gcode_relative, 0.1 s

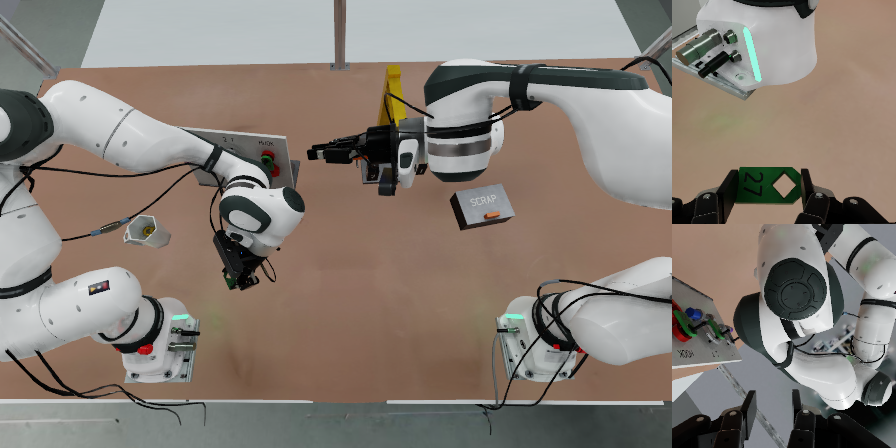R 324 67 378, 6 97 -24, -73 20 65, 34. L 118 330 57, -36 61 -71, 86 51 0, 55. Camera -53 19 935, 36 1 -93, -1 -100 -1

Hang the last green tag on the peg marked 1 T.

T1 G91 G1 X0.0 Y0.0 Z0.0 A0.0 B0.0 C0.0 S34.3
T2 G91 G1 X1.1 Y0.9 Z-0.5 A0.1 B-0.5 C-0.2 S15.3
